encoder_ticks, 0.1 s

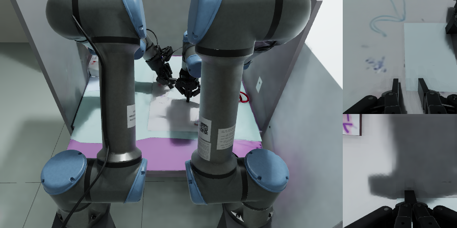R joints 93 -73 119 -136 -90 -163, 488 -101 20, 0 0 -100, 26 97 0, 0. L joints -91 -124 -97 -58 57 106, 591 -27 25, -15 -54 -83, -96 27 0, 28. Camera -336 -2 755, 70 -2 -71, -2 -100 1
3107,1222,3406,497,1027,195,0,1011,638,944,1386,2698,3255,28

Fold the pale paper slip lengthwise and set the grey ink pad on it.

3107,1222,3406,497,1027,195,0,1011,637,944,1386,2698,3254,28
